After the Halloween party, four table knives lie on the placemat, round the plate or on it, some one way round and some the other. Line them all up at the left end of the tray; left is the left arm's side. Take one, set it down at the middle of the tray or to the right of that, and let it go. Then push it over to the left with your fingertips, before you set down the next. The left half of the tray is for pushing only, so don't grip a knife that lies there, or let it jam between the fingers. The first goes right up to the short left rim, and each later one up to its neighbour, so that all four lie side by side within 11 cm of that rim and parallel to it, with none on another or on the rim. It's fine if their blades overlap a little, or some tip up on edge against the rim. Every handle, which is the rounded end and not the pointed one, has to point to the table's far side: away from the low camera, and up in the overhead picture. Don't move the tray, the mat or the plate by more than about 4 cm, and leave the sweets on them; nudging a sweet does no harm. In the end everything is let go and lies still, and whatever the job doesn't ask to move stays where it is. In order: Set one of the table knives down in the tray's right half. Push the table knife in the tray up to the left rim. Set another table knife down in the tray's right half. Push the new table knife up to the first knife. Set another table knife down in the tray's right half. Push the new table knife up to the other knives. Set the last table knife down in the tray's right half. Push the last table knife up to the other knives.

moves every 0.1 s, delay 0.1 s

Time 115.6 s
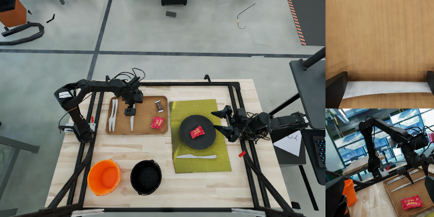C564 R551672321402486515509537592080 L448730366518598501500501400079

L485500500
L485499500
L484501499
L490501500
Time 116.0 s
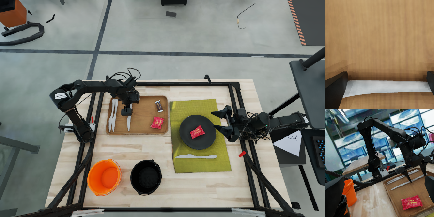C564 R551672321402486515509537592080 L442730366518598501500501400079

L491501500
L488500500
L485500500
L484501499
